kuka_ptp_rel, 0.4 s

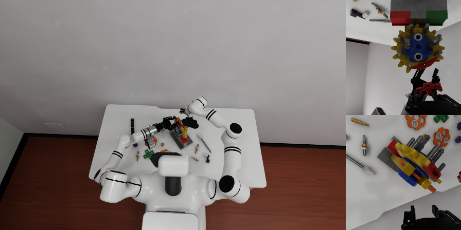R joints 78 91 54 55 69 -69 62, 517 -54 229, 37 18 -91, 21 94 27, 42. L joints -16 -105 -74 -81 -115 38 83, 436 5 282, 53 -84 -14, 84 54 -6, 34. Camera -157 -18 1373, 50 3 -87, 4 -100 -2

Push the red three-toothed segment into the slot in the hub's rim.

R: GRIP(43.0)
L: PTP_REL {A1 -1.47, A2 -8.85, A3 -7.88, A4 15.74, A5 -8.17, A6 9.90, A7 14.11}
L: GRIP(0.0)
